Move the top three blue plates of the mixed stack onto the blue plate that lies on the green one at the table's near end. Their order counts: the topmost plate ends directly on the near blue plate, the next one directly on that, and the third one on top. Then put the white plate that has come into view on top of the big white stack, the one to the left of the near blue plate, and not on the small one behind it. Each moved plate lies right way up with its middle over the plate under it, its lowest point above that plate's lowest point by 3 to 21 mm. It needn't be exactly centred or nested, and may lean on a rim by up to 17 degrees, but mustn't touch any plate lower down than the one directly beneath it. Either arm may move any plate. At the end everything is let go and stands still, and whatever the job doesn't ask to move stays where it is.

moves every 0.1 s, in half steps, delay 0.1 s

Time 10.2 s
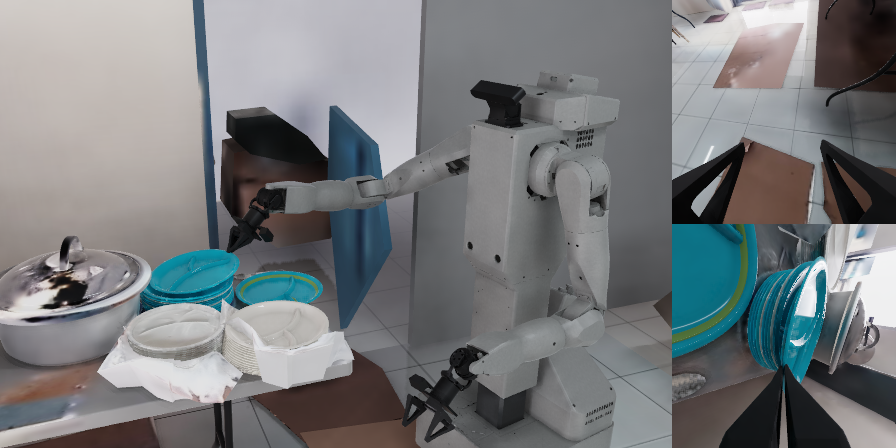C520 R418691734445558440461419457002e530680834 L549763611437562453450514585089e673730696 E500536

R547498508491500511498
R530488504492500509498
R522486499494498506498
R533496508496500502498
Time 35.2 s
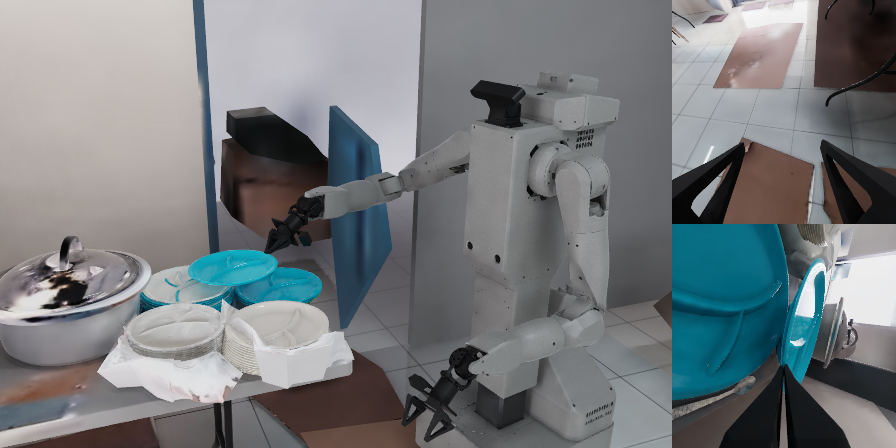C520 R447694739441549435467413464002e547683857 L548763611437562453450514585089e673730696 E500536

R545494511
R555486510
R572482509
R550496507
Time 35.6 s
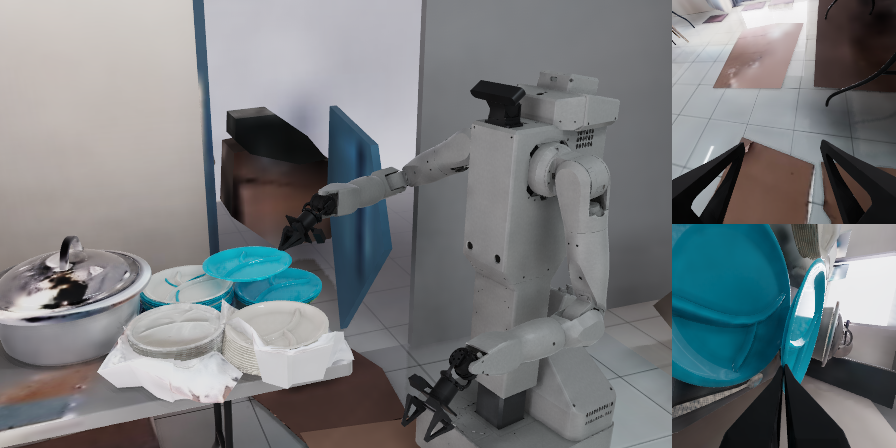C520 R458692741441548435468412465002e552680864 L548763611437562453450514585089e673730696 E500536

R549502509
R555498510
R566490507
R550504507
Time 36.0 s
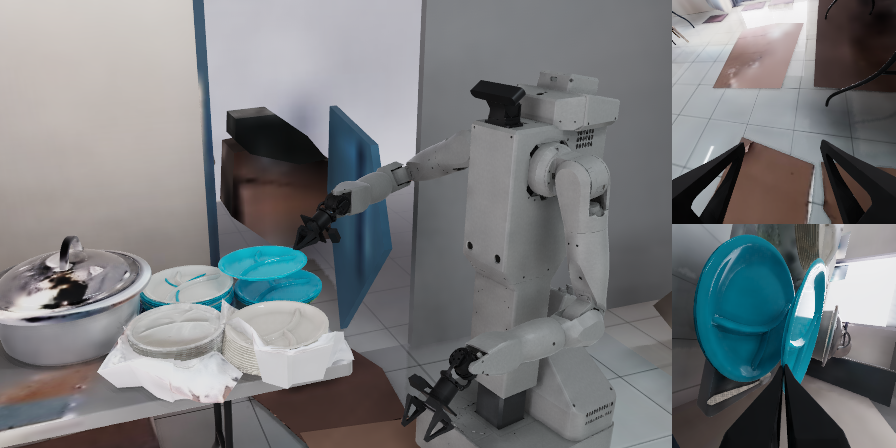C520 R469693743440547435468412465002e557677871 L548763611437562453450514585089e673730696 E500536

R532516505
R521516504
R517510503
R515508502
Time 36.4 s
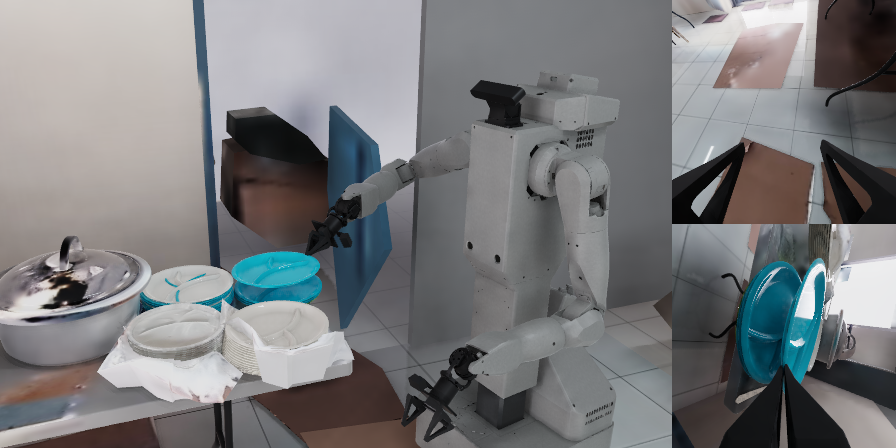C520 R477698744442549435466413464002e561675875 L548763611437562453450514585089e673730696 E500536

R509504501
R504498500
R503494499
R504496500
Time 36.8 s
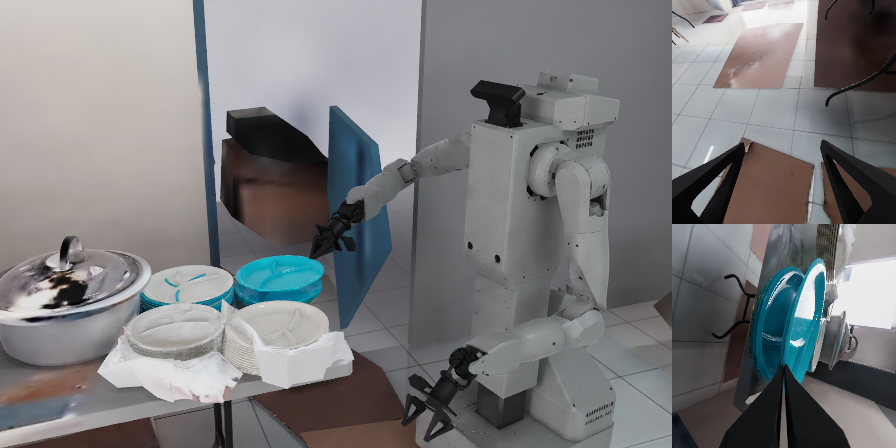C520 R480702745442549435466413464002e563675876 L548763611437562453450514585089e673730696 E500536

R504496500
R504496500
R500492500
R497488498
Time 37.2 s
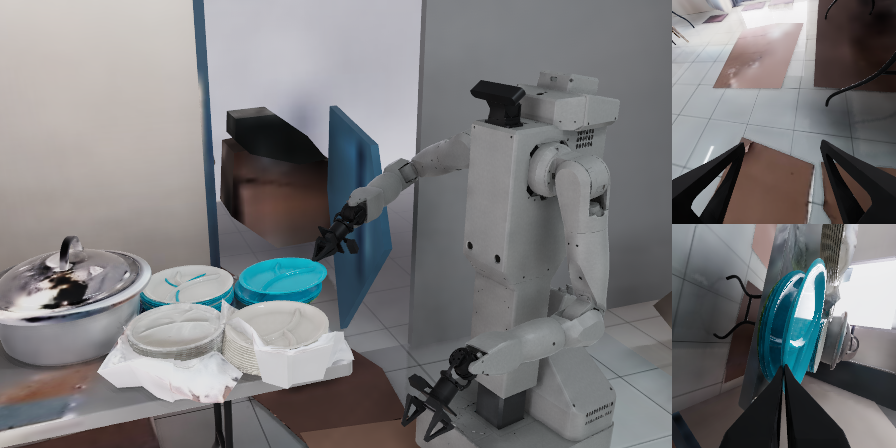C520 R482704745442550435466413464002e564675877 L548763611437562453450514585089e673730696 E500536

R492484498
R492484498
R492484498
R492484498
R494488499
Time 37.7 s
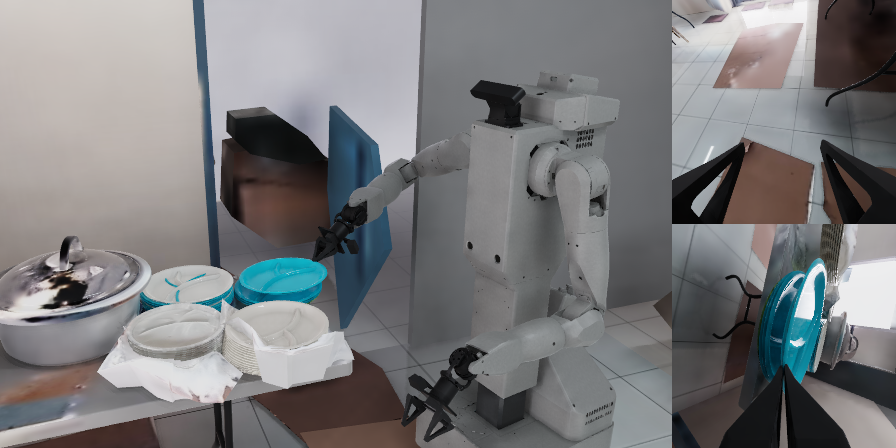C520 R481703745442549435467413464002e564675877 L548763611437562453450514585089e673730696 E500536

R497490498
R498496499
hold
hold
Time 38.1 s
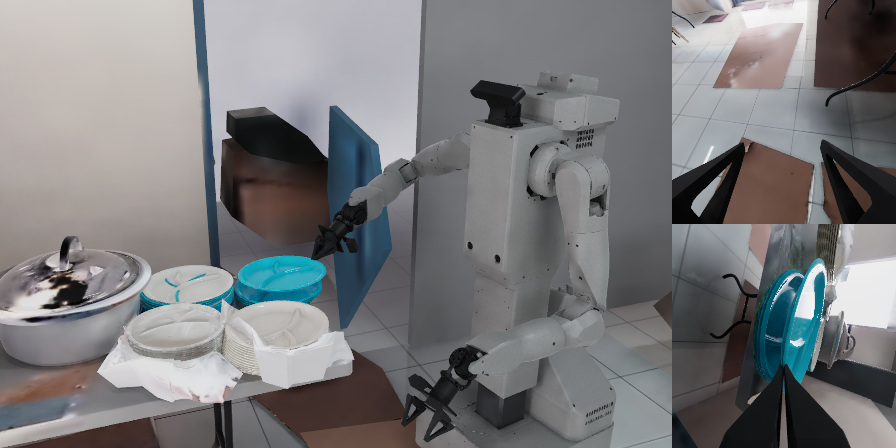C520 R481702745441548435468412465002e564676876 L548763611437562453450514585089e673730696 E500536

hold
R489518503504500498498
R479534504506500494498
R479536499509500494498
R485532493507500492498
R494514491505500496498
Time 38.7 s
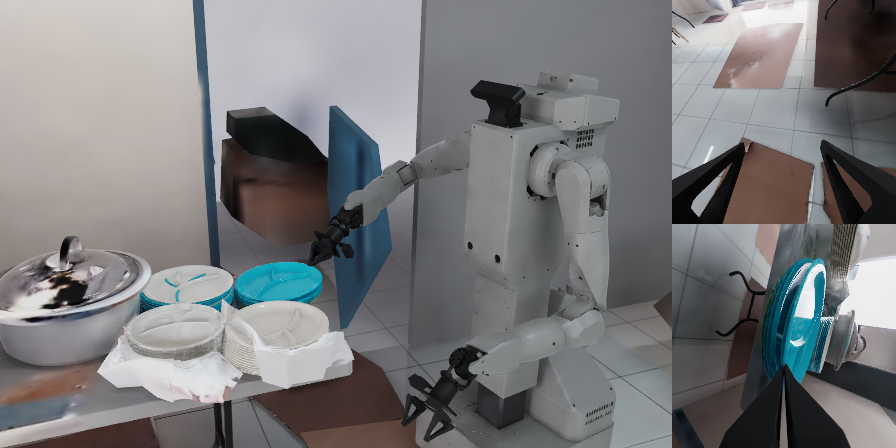C520 R478708745442552437465415461002e562677874 L548763611437562453450514585089e673730696 E500536

R496510495505500496498
R500508500512500488514
R500502500518500483512
R497490501521500480523
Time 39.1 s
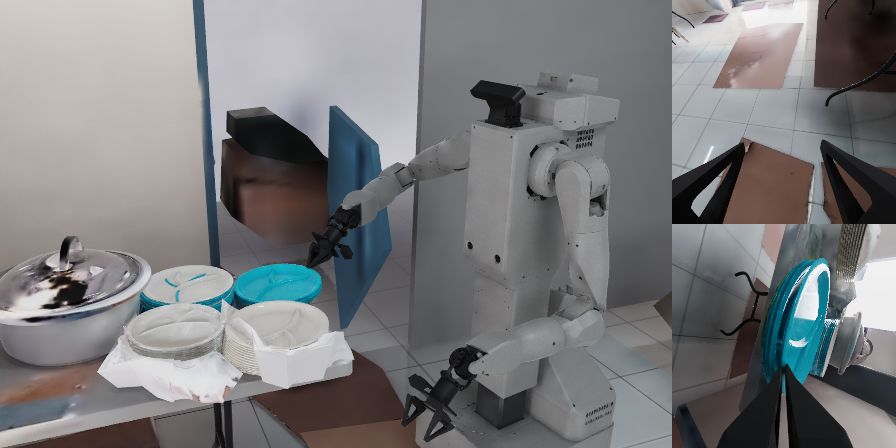C520 R478709744445558440461419457008e559678872 L548763611437562453450514585089e673730696 E500536

R499486502522500479515
R500478507523502477522
R504476509525500475515
R503462507522500479508
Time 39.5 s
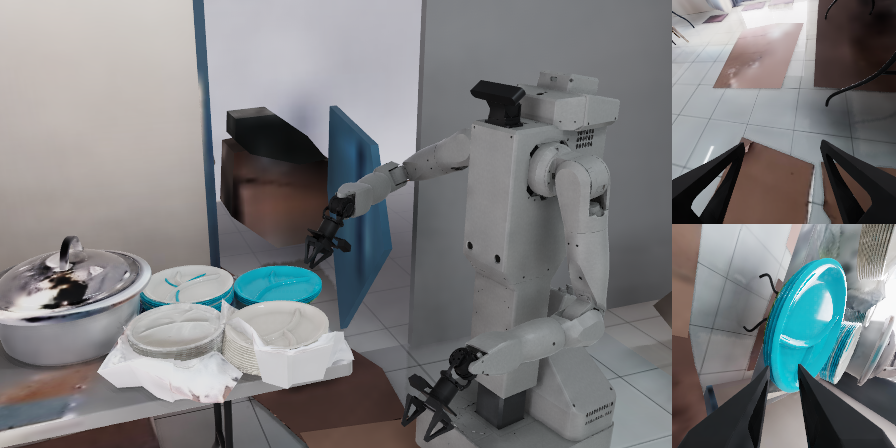C520 R478706744455574451450433445036e551676867 L548763611437562453450514585089e673730696 E500536

R498448503520500482500
R469454493511500490500
R442468484505500496500
R450490486
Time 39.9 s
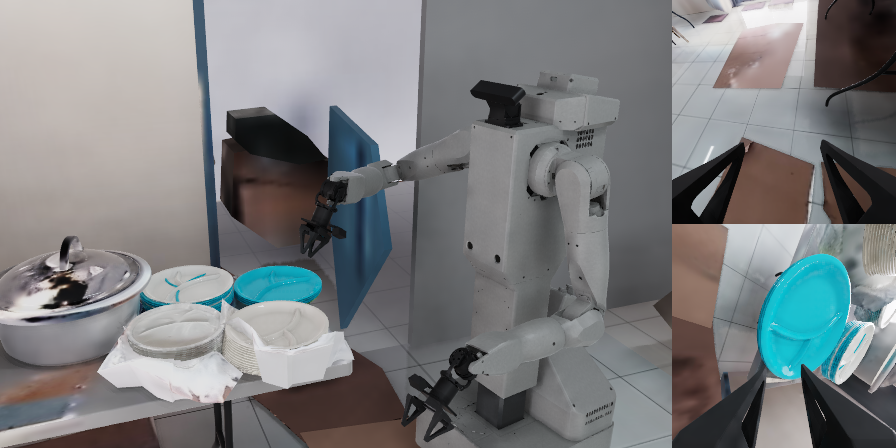C520 R474697744461583460445444438040e543674861 L548763611437562453450514585089e673730696 E500536

R454498484501500494500
R448502485504500493500
R439500484503500495500
R437490480
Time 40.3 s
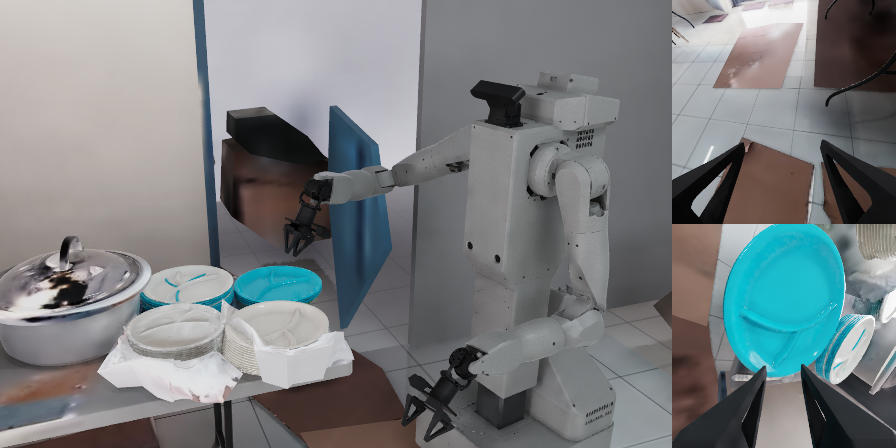C520 R461696741463584461443446438040e537677851 L548763611437562453450514585089e673730696 E500536

R436494482502500497500
R439500484503500495500
R441500481503500495500
R437500480503500495500
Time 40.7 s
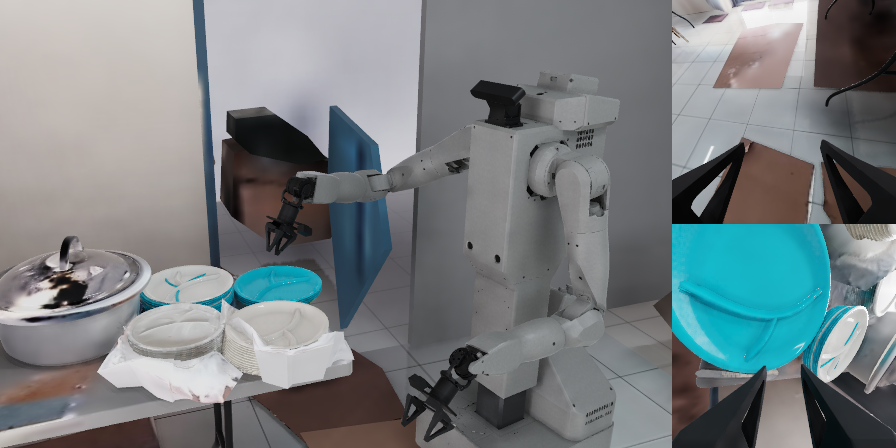C520 R448693737463584461443446438040e531678841 L548763611437562453450514585089e673730696 E500536

R440500480
R440500480503500495500
R438504483505498496500
R440504482
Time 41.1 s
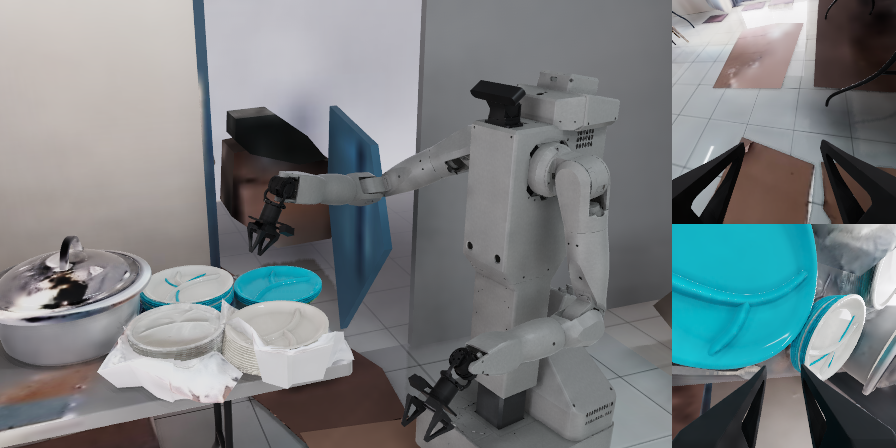C520 R436692734464585462443447437040e526677831 L548763611437562453450514585089e673730696 E500536

R439504481
R437508480503500495500
R443508479
R470504484
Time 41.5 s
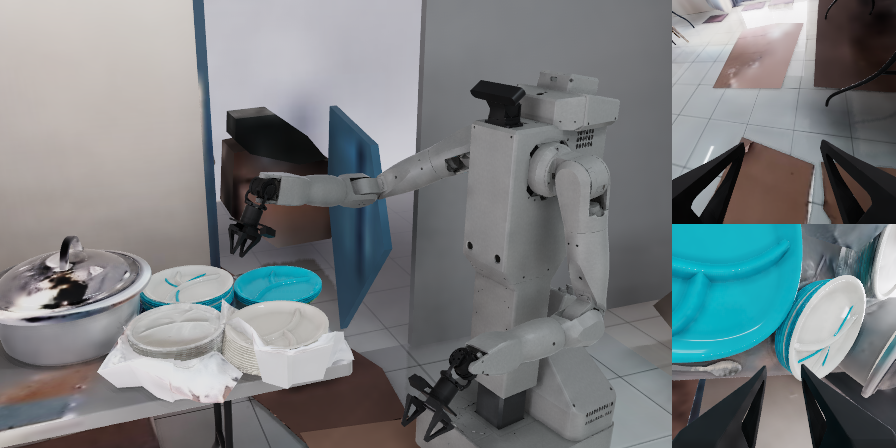C520 R422693731465586463442449436040e521674820 L548763611437562453450514585089e673730696 E500536

R476506490
R475512492
R472520497
R479516492
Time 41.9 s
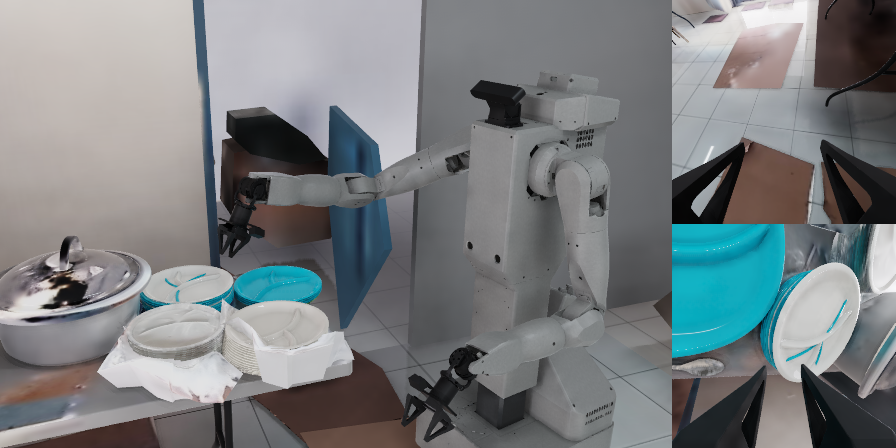C520 R415692729465586463442449437040e518672813 L548763611437562453450514585089e673730696 E500536

R489512491
R498514496
R503522502
R506530506
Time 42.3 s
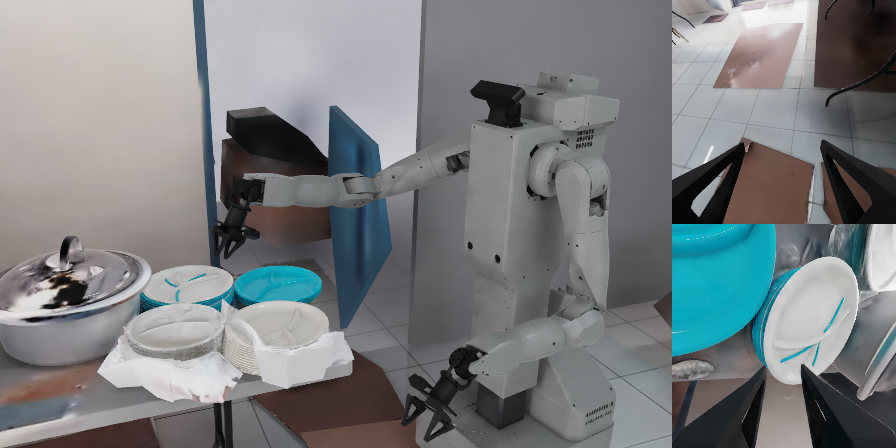C520 R412692727464586462442448437040e517671809 L548763611437562453450514585089e673730696 E500536

R507530504
R507534504
R507532504
R508526502
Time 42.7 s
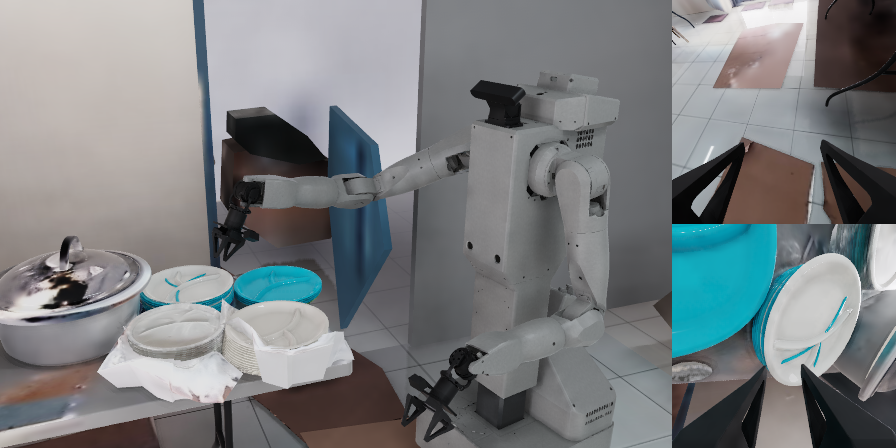C520 R412694727464585462443448437040e517671809 L548763611437562453450514585089e673730696 E500536

R508518502
R508516502
R508514502
R506512501
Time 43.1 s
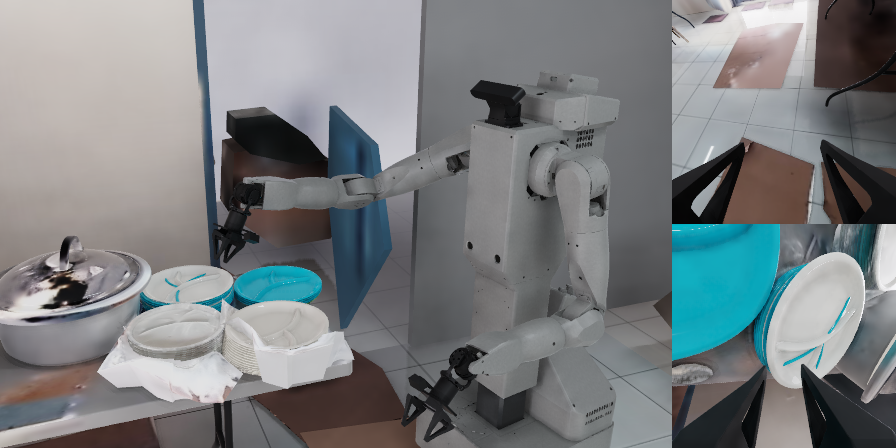C520 R412696727464586462442448437040e518672809 L548763611437562453450514585089e673730696 E500536

R503508502
R502504501
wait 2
R505524503
R508546507
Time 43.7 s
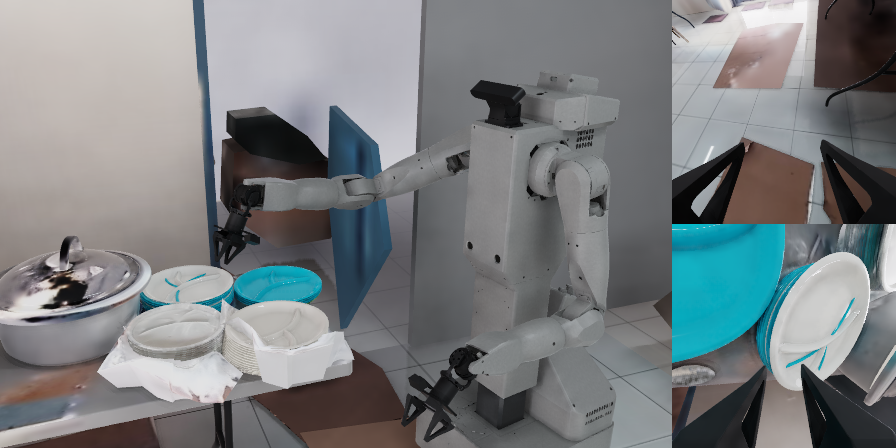C520 R413697728465586463442449436040e518673810 L548763611437562453450514585089e673730696 E500536

R506554509
R503550507
R504522509500500500495
R509504512500500500495
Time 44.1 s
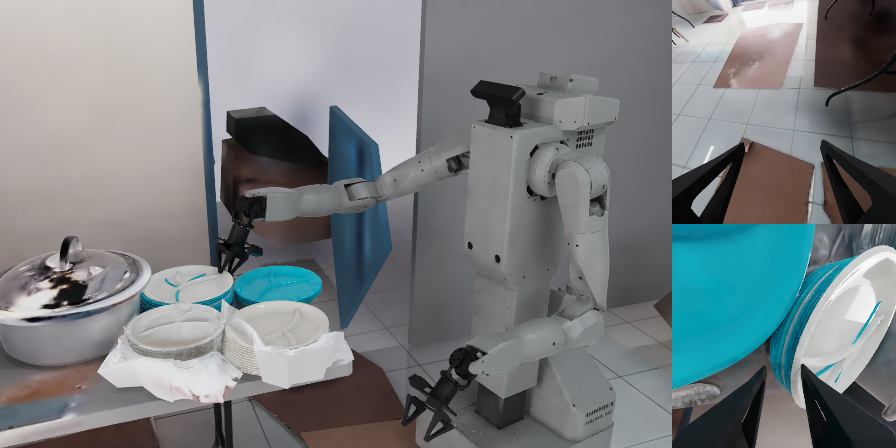C520 R415707728466587463442450436040e520676811 L548763611437562453450514585089e673730696 E500536

R509496512500500500482
R502494513500502500486
R495492504500502500480
R489490498500502500487
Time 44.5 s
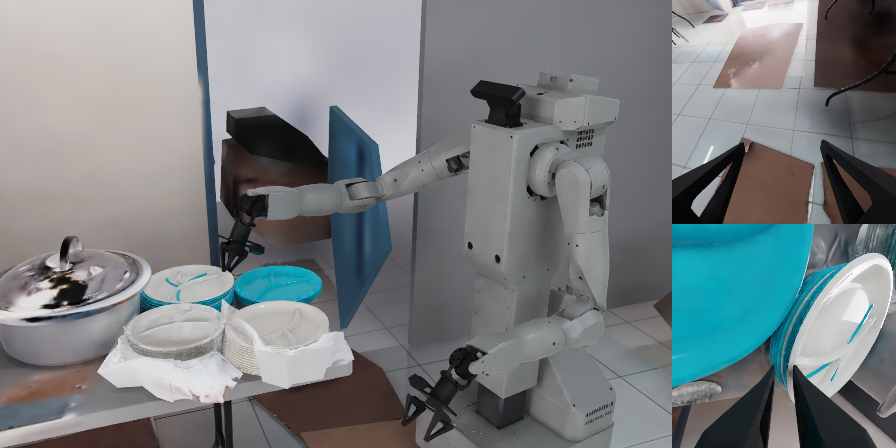C520 R415705729466586462443449436017e520676812 L548763611437562453450514585089e673730696 E500536

R488494500500502500486
R491498504501502498494
R494492506498500503495
R495488509494500506495
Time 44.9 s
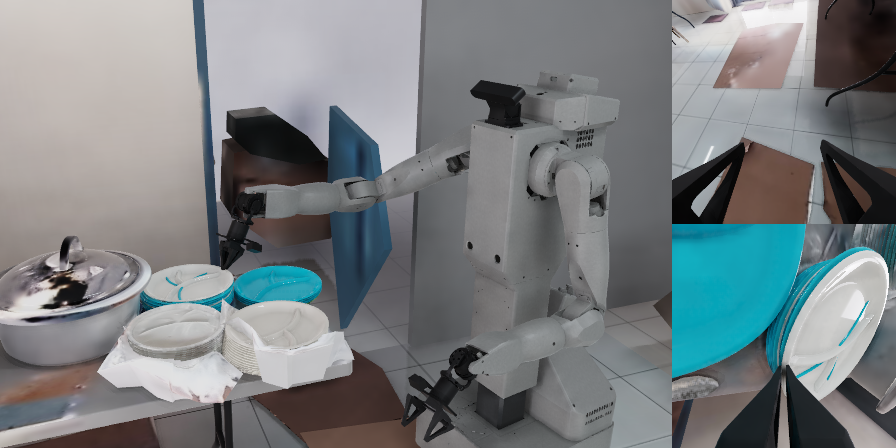C520 R414704729465586462443449436005e520675812 L548763611437562453450514585089e673730696 E500536

R499482513484502514495
R503476518477502523495
R511476528473502526496
R518482532475502522496
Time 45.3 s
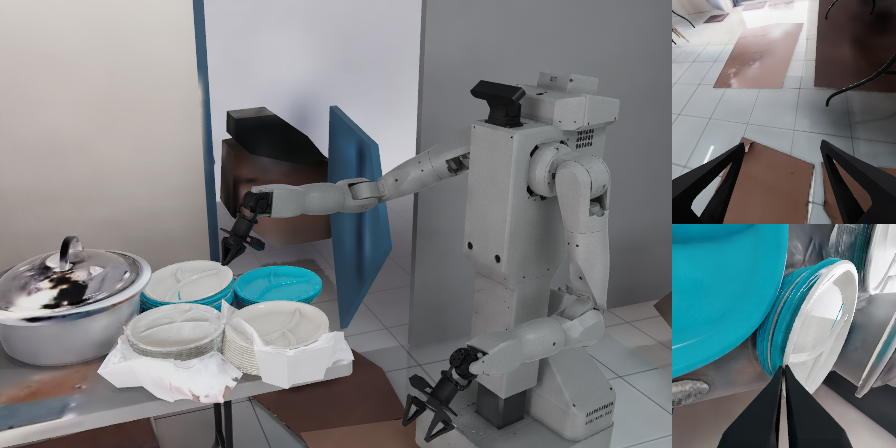C520 R414699729456576452450435443003e523678819 L549763611437562453450514585089e673730696 E500536

R523482535475502522497
R526478535474500524497
R540464522481494519497
R550454510488490512498
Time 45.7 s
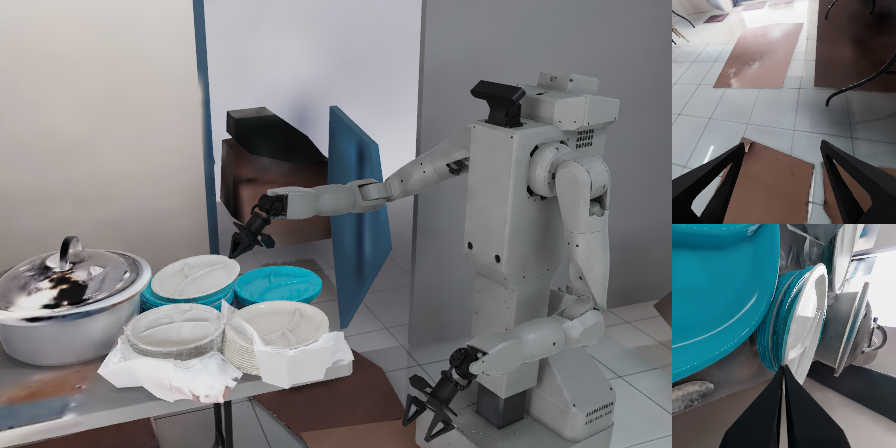C520 R420696734446559440461419456002e531683834 L549763611437562453450514585089e673730696 E500536

R551448477489490510498
R547450458489492510498
R548464447490492508498
R534476460492494505498
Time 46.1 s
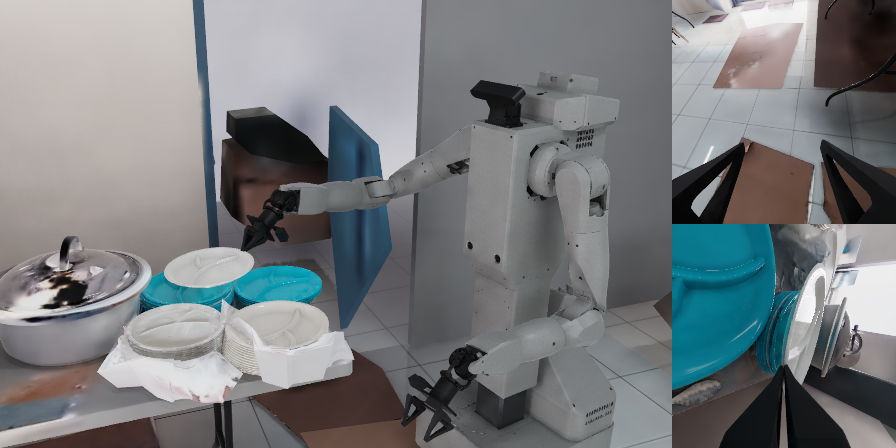C520 R430689731447553434468415458002e535683841 L548763611437562453450514585089e673730696 E500536

R529484457492496505498
R533482450494496506498
R540478438491494506498
R529478452492496505498
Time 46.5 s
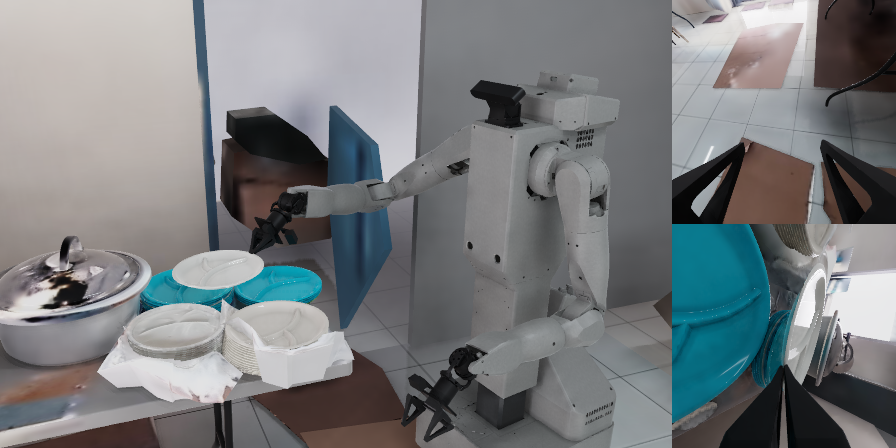C520 R437688723449551430471414459002e536685839 L548763611437562453450514585089e673730696 E500536

R525480455
R529480448
R537476436
R527476448
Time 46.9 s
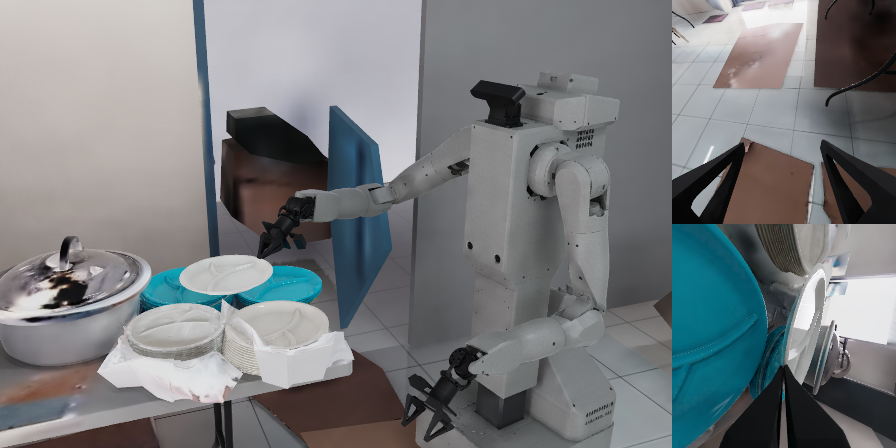C520 R443688714449550430471413459002e536688835 L548763611437562453450514585089e673730696 E500536

R527478451
R529482448
R536478437
R527476448
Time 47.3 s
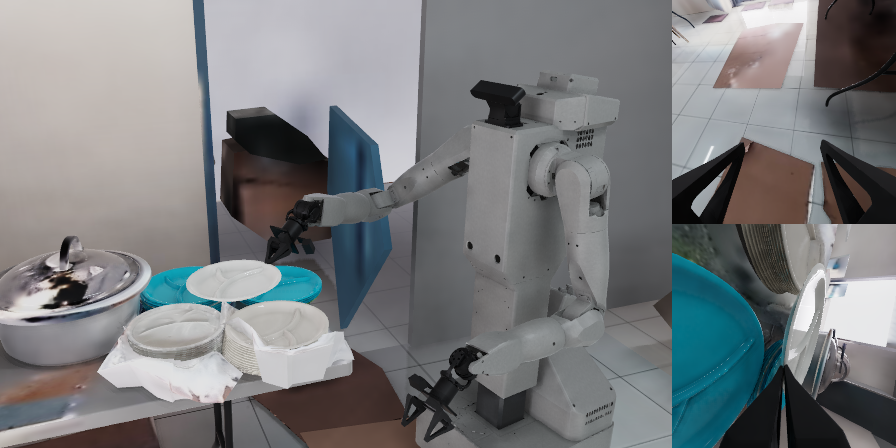C520 R450688704449550430471413459002e536691829 L548763611437562453450514585089e673730696 E500536

R527480451
R529482448
R537482439
R527478451
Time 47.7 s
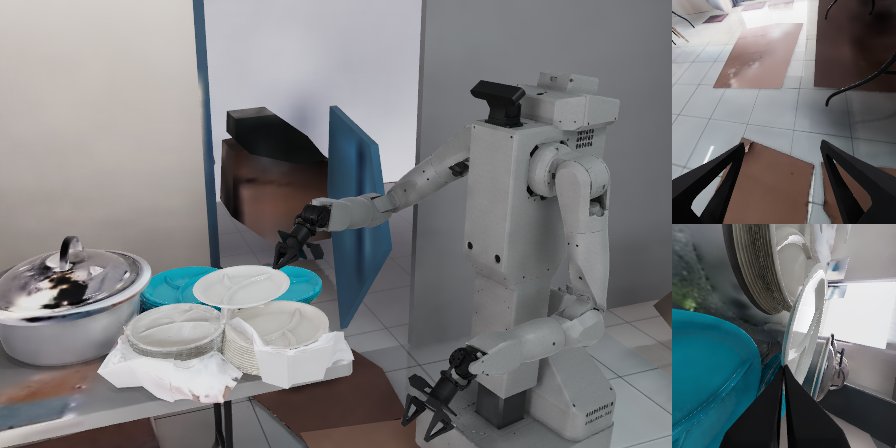C520 R457688694449550430471413459002e536693823 L548763611437562453450514585089e673730696 E500536

R529480452
R531484449
R537482439
R530478450
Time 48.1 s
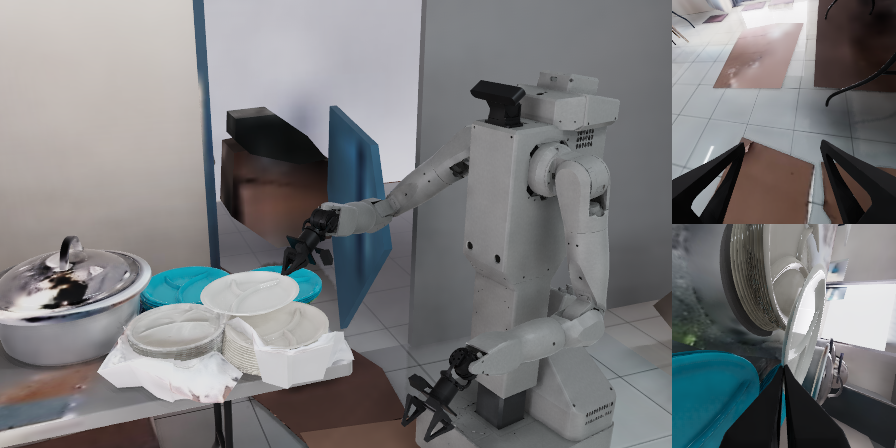C520 R464689683449550430471413460002e536696816 L548763611437562453450514585089e673730696 E500536

R529480452
R531486449
R534486444
R529484452
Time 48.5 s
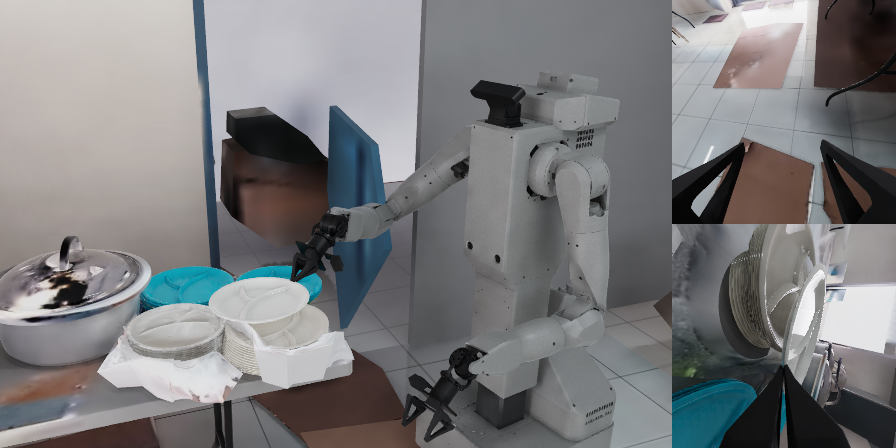C520 R470689675449549430471413460002e536698809 L548763611437562453450514585089e673730696 E500536

R524484461
R515484472
R514484473
R512484477
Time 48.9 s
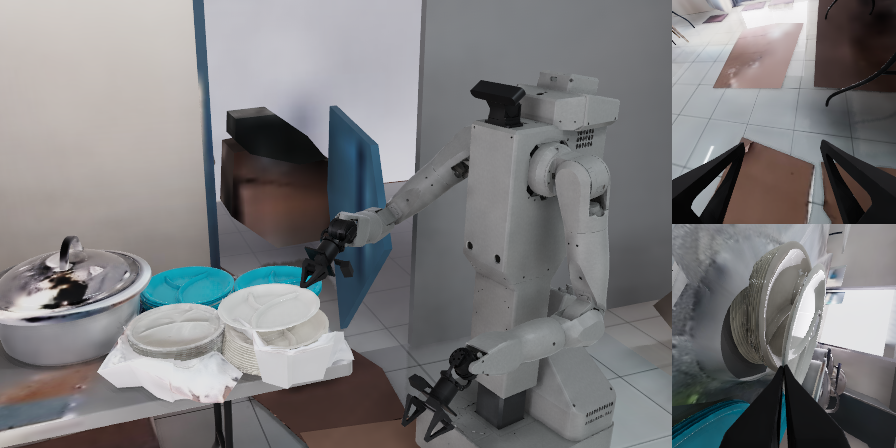C520 R477690668450549429472413460002e537699804 L548763611437562453450514585089e673730696 E500536

R512486477
R506486483
R502484485
R501484487
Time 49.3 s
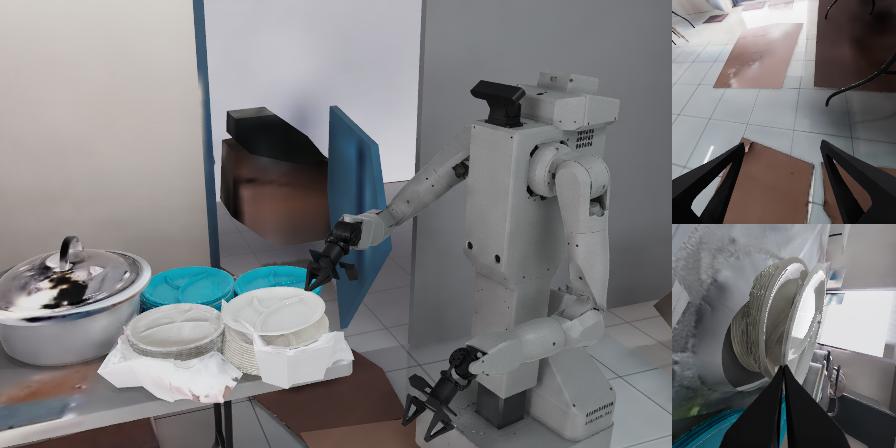C520 R480691664450549429472413460002e538700801 L548763611437562453450514585089e673730696 E500536

R504484486
R504484486
R502484489
R496484495
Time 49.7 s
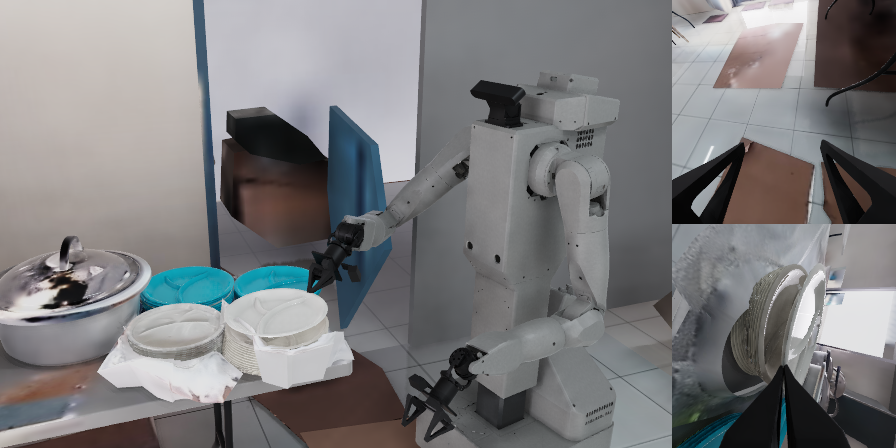C520 R481691662450549429472413460002e538700799 L548763611437562453450514585089e673730696 E500536

R494484499
R491484499
R491484499
R493482500
R494484499
R497490498
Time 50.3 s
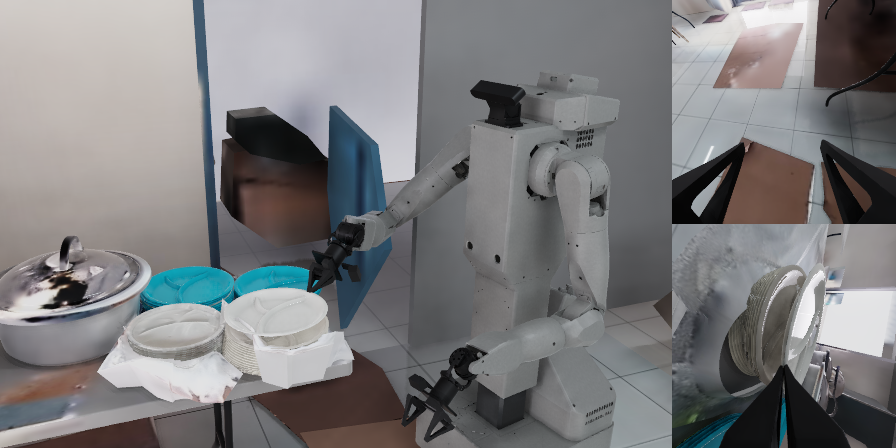C520 R481690662449549429472413460002e538700799 L548763611437562453450514585089e673730696 E500536

R498496499
hold
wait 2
R510520499504500498498
R517538499507500497498
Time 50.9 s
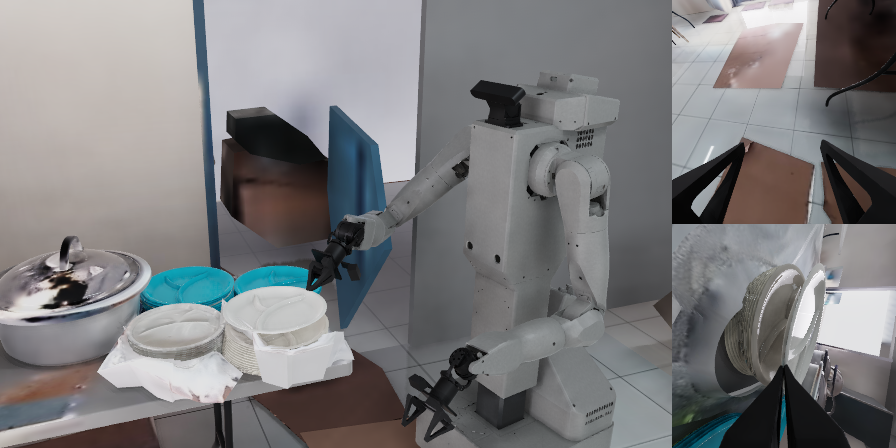C520 R481689662449548429473412461002e538700798 L548763611437562453450514585089e673730696 E500536

R515548495509500494498
R505546491510498492498
R500530493507500493498
R499516497506500494498
